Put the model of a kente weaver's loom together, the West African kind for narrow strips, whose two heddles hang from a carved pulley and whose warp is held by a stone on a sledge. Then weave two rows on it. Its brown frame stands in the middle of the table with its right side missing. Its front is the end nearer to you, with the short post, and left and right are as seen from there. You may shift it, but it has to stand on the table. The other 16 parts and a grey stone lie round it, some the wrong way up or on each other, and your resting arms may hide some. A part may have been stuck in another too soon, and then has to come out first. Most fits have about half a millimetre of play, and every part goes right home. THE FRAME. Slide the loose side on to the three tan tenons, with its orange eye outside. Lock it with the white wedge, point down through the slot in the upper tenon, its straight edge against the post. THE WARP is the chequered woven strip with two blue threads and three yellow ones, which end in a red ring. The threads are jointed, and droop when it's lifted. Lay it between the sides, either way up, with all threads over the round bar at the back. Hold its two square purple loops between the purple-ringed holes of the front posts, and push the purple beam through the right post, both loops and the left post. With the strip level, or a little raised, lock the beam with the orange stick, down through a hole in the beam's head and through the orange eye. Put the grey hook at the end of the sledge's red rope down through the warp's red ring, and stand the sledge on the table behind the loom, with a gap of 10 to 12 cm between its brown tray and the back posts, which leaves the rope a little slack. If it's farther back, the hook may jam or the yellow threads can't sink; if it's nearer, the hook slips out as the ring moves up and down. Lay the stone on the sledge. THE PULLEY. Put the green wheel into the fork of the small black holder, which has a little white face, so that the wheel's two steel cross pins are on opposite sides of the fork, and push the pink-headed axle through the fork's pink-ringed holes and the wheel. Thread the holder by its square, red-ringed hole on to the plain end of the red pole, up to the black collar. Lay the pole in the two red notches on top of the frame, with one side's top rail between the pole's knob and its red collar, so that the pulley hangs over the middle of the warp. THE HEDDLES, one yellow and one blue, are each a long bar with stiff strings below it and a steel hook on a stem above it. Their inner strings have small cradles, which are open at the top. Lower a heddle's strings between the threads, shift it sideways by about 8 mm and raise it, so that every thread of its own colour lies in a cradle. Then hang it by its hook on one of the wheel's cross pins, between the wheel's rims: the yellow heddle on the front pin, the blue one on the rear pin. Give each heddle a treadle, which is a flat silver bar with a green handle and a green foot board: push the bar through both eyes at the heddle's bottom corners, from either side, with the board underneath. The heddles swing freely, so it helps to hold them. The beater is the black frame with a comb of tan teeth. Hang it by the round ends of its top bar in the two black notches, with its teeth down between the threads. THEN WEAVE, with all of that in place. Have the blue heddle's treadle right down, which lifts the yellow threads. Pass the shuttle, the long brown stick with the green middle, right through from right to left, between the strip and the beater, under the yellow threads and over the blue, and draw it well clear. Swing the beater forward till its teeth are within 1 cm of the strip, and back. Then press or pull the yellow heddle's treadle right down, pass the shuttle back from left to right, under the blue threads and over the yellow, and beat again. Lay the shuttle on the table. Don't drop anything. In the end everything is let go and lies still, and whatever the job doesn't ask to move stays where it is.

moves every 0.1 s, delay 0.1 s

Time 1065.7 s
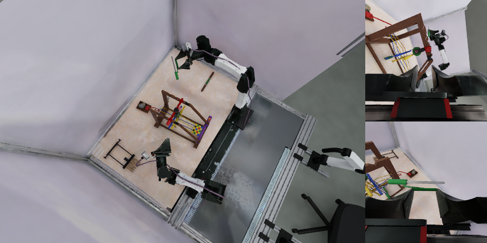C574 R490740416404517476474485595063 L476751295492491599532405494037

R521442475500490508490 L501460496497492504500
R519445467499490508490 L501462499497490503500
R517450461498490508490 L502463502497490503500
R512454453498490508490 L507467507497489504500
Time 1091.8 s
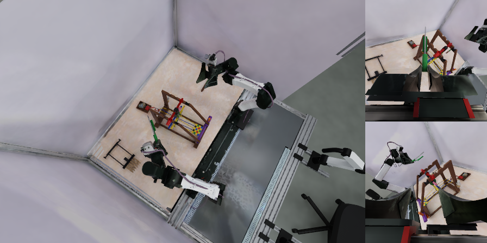C574 R526733376415487449451554568079 L465729289477526594590470531015

R501531505488499490500 L490531488493509499490
R502529505488499490500 L491533489493509499490
R502528503488498490500 L493534489493509500490
R503534504486498489500 L490537488493510500490
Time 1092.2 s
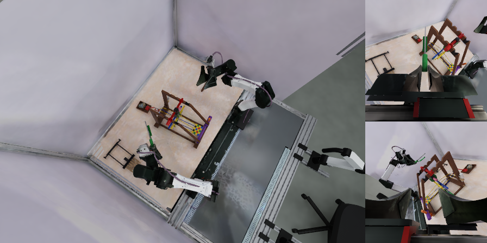C574 R526740377414489450456566561079 L458739285479534592592476530015

R502531504488498490500 L493531491494509498490
R502530503488499490500 L493533492494509498490
R501528501488499491500 L494533492495510499490
R501532500487498489500 L491537490494510499490
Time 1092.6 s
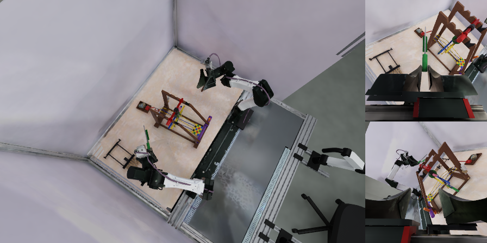C574 R527746377414491450461575553079 L452748282482541590594482527015

R501529501489499491500 L494532492496508497490
R499529500488498490500 L496534494495509497490
R498529497488498490500 L497535494495510498490
R497532496486498489500 L495542492493510498490
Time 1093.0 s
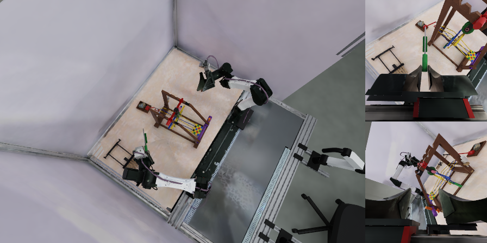C574 R526753377414493450468584544079 L447759279487547587597488521015

R498528496488499491500 L497536493494508496490
R496528494488499490500 L500538492494508496490
R493528492487498490500 L503539493494510497490
R491532490486498489500 L503544493494511496490
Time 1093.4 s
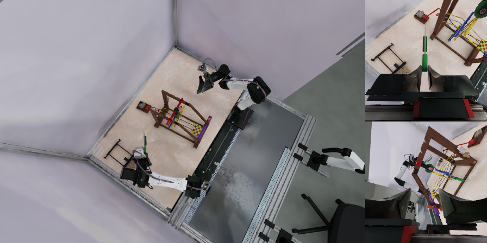C574 R526760377414495450475591534079 L442769278492552585599493514015

R489538489483499486500 L507552492493513494490
R488538488482499486500 L513555492494515493490
R490530489485500489500 L517545493495513493490
R487529487485500489500 L527543493498515492490
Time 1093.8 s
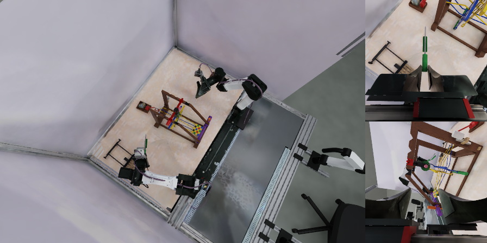C574 R523769373415498448487597518079 L439782276500559581600498502015

R484528484485500489500 L536544494499516491490
R487521486489500492500 L536536495500513490490
R484522483490500492500 L543534497503513488490
R482520482492501494500 L548530500506513489490
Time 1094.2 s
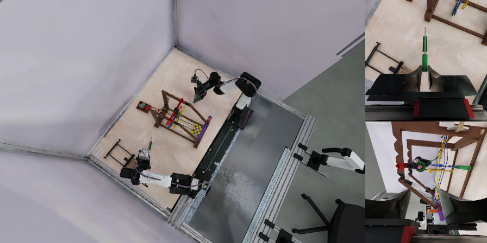C574 R518776369415500447497600505079 L443793275509561579599501488015

R483518483494501496500 L547525501507511488490
R489514489496501497500 L553522506510510487490
R496506498 L553515511514509487490
R499502500 L555512514515508487490
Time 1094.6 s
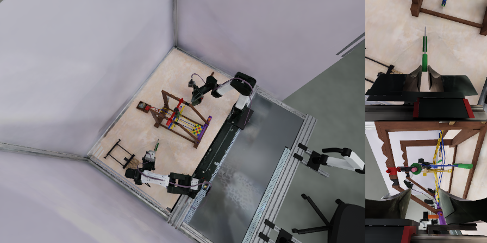C574 R514781365415502447503600498079 L452802274519560578597500477015

R500502499 L542503513513505489490
R501503499 L536496515514502491490
R501503498 L533492516514501492490
R501503498 L536491516514500491490
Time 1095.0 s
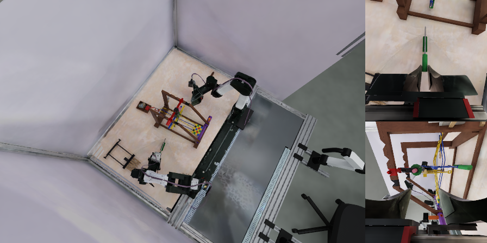C574 R513781365415501448503600498079 L460807276525554580596499471015

R501503498 L533489515513500491490
R501503498 L529489514512500491490
R502503498 L527489512511500491490
R502503498 L527490511510500490490
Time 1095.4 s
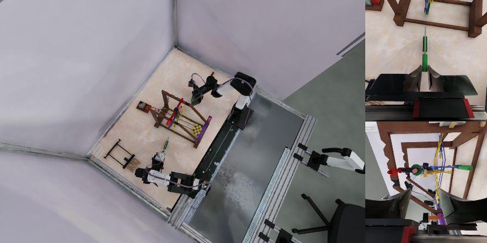C574 R513780365415501448502600499079 L465808278526549583595502469015

R502504498 L527490511509499490490
R502505498 L527489510509499490490
R501505498 L526489510509499489490
R502506498 L523489508508499488490
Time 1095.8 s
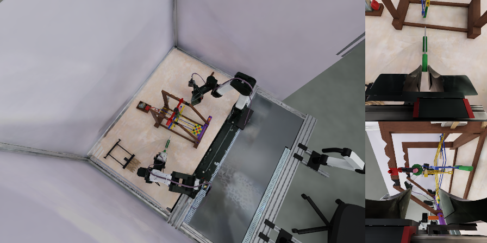C574 R513780365415501448501600499079 L468808280526546585594505468015

R502506498 L521490507507498488490
R502506498 L521490505506498487490
R501506498 L521490505505498487490
R501506498 L520490505505499487490
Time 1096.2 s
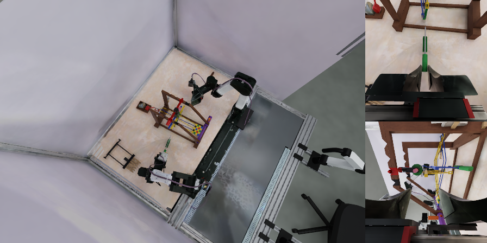C574 R513780365415500448501600499079 L468808280526545585594507468015

R501505498 L520489505505498487490
R501503498 L520490505505498487490
R501503498 L520489505505498487490
R501503498 L521490504505498486490
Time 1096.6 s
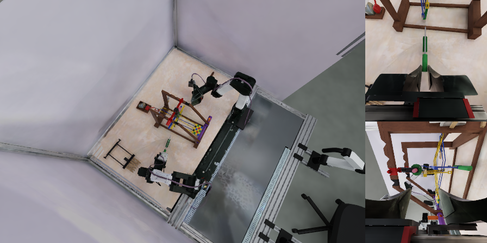C574 R513781365415501448501600499079 L468808280526545585594508468015

R501503498 L521490504505498486490
R501503498 L522490504505498486490
R501503498 L522490504505498486490
R501502498 L522490504505498486490
R500502499 L521490504505498486490
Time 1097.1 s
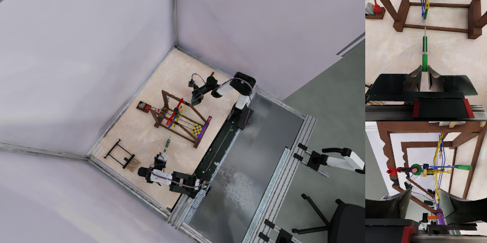C574 R513781365415501448502600499079 L468808280526545585594508468015

L521489504505498486490
L520490504504499487490
L519490504504499487490
L518491503504499487490
